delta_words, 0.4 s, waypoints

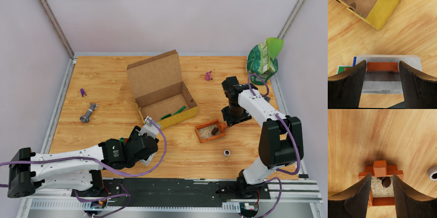R 279 886 439, 25 97 6, 26 -1 -97, 37. L -96 838 325, 25 66 71, 84 22 -50, 53. Camera 956, -1 87 50, 100 1 0

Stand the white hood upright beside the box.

R right 0 tipaway 0 open 1 L right 70 down 7 away 3 tipaway 14 ccw 9 tipright 16 close 40
